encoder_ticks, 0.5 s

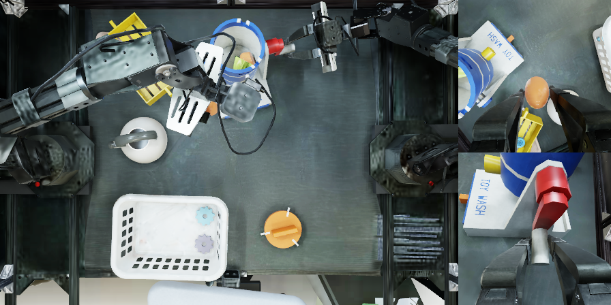R joints -64 12 34 82 55 -142, 268 -131 107, -10 86 -50, 95 24 22, 17. L joints 20 9 -17 -13 87 40, 106 48 268, -15 -24 -96, -93 37 5, 28. Camera 8 16 870, 1 -1 -100, 0 -100 1
1324,2181,2438,2978,2676,430,17,2275,2151,1856,1899,3041,2499,28

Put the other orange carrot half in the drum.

1327,2181,2438,2974,2675,435,0,2343,2411,1468,2037,3114,2226,0
